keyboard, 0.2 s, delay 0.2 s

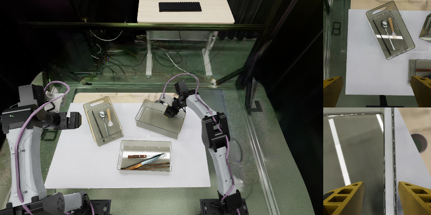R 55 914 616, -52 83 18, 33 1 94, 45. L -367 640 375, -1 88 48, 100 -2 5, 94. Camera 959, 2 82 57, 100 -3 0

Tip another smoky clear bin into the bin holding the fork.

R> d10 r14 s8 k1 q1 L> a4 f11 w20 i3 q6 j1 x13
